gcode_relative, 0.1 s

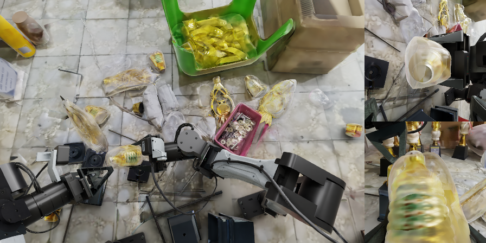R 258 113 180, 18 98 -9, 98 -17 3, 60. L 233 193 241, 28 -74 -61, -14 -66 74, 84. Camera 148 1 765, 28 -9 -96, -30 -95 0

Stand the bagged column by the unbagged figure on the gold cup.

T1 G91 G1 X0.0 Y0.0 Z0.0 A0.0 B0.0 C0.0 S19.6
T2 G91 G1 X4.2 Y-11.4 Z-9.6 A-1.2 B0.4 C0.6 S84.0
